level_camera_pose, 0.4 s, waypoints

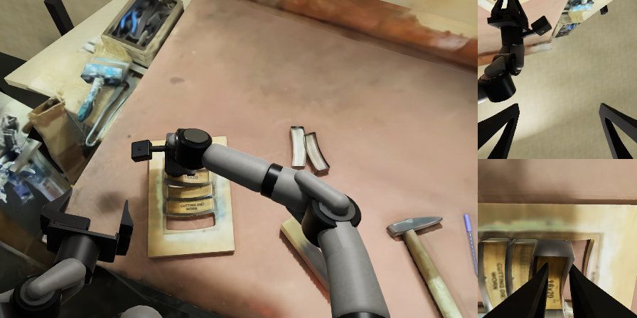R -147 946 435, -26 97 -3, -9 1 100, 22. L -231 673 251, 3 36 93, -96 -26 13, 89. Camera 999, 1 90 44, 100 -1 0
R463737359474597497491501600022 L442668313503536593404474513089

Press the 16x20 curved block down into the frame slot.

R462739359474597497491500600022
